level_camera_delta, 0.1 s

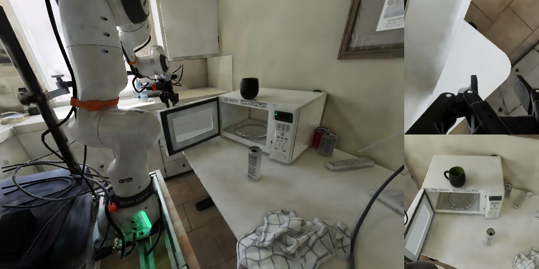R -216 258 991, 7 99 14, -88 -1 48, 47. Camera 537, -4 42 91, 100 9 0

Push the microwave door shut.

R504500508501503499499
